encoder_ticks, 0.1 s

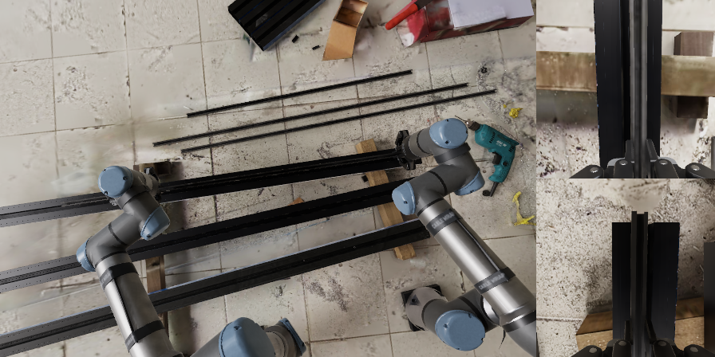R joints -76 -104 -105 -61 91 108, 565 -324 138, 0 2 -100, -100 7 0, 14. L joints -64 -114 -88 -68 91 -60, 627 489 156, -1 1 -100, 100 -8 -1, 14. Camera 487 147 1198, 9 -2 -100, -23 -97 0
1181,861,859,1355,3083,3272,14,1314,755,1046,1269,3079,1363,14

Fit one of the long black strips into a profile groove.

1185,867,851,1358,3083,3280,0,1319,761,1037,1276,3081,1368,0
